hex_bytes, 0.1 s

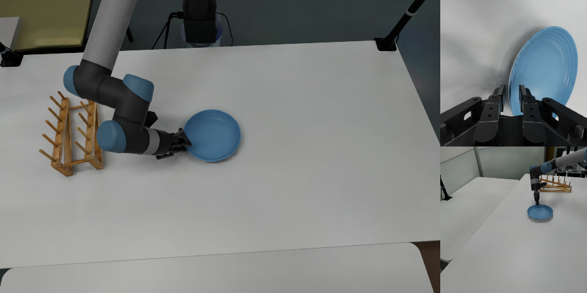R -113 824 386, 51 81 29, 70 -59 40, 20. Camera 864, 1 91 42, 100 -1 0

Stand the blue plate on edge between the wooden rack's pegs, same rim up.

7FD80282D800800800C49
